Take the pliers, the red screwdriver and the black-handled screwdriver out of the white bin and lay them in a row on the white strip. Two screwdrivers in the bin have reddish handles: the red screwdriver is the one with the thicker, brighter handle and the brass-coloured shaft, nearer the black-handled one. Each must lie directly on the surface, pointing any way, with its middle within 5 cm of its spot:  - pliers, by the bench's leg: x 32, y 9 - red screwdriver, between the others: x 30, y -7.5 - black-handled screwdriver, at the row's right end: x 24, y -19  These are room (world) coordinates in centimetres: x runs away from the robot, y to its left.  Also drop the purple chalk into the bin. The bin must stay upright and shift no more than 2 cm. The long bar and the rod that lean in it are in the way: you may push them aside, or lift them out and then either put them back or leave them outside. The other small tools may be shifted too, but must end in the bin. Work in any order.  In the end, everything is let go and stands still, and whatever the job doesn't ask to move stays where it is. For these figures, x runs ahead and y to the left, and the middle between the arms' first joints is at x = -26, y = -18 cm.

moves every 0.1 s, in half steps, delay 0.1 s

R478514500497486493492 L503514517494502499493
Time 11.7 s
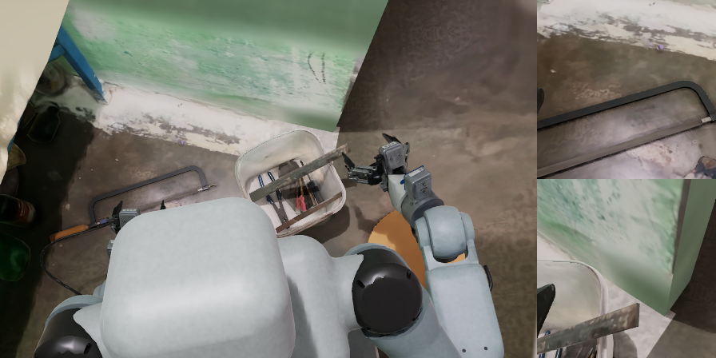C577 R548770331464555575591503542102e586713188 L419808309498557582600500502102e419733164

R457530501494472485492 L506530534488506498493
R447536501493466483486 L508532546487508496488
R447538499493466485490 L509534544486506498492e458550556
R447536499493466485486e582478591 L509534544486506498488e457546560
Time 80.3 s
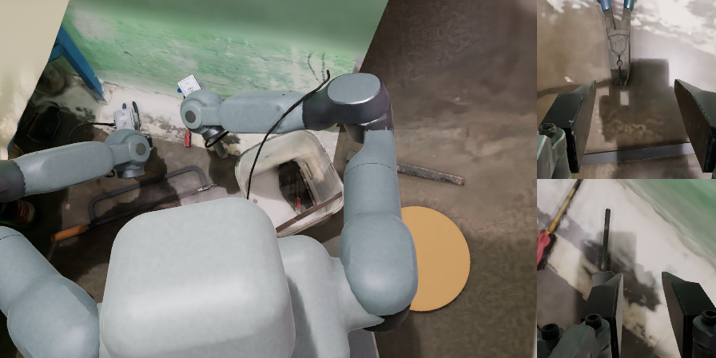C577 R460829367497595532587487547025e542718329 L407831352482592536597512519046e367699288

done
